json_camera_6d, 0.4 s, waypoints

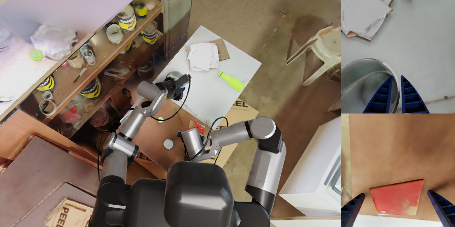R 117 118 1182, 8 1 100, -96 -28 8, 98. L 61 -139 1228, 51 -20 84, 53 84 -12, 12. Camera 1185, 1 -30 -95
{"right": {"position": [0.117, 0.118, 1.182], "rotation": [-0.278, 0.960, 0.013, -0.957, -0.279, 0.079], "gripper": 0.098}, "left": {"position": [0.061, -0.139, 1.228], "rotation": [0.676, -0.508, -0.534, 0.532, 0.838, -0.124], "gripper": 0.012}}

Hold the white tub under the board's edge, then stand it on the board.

{"right": {"position": [0.117, 0.120, 1.184], "rotation": [-0.268, 0.963, 0.006, -0.961, -0.268, 0.071], "gripper": 0.097}, "left": {"position": [0.059, -0.140, 1.228], "rotation": [0.677, -0.510, -0.531, 0.536, 0.836, -0.120], "gripper": 0.000}}
